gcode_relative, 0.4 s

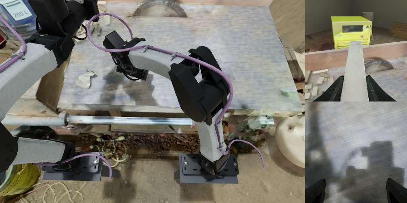R 366 36 99, 44 -1 -90, -27 -96 -12, 69. L 463 151 369, 96 -25 -8, -26 -97 0, 23. Camera -63 -41 726, 41 0 -91, 2 -100 0

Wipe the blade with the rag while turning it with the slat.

T1 G91 G1 X-12.0 Y46.9 Z-5.8 A-1.9 B-5.7 C5.6 S74.0
T2 G91 G1 X-0.8 Y-0.9 Z-0.5 A0.0 B0.1 C0.0 S0.1
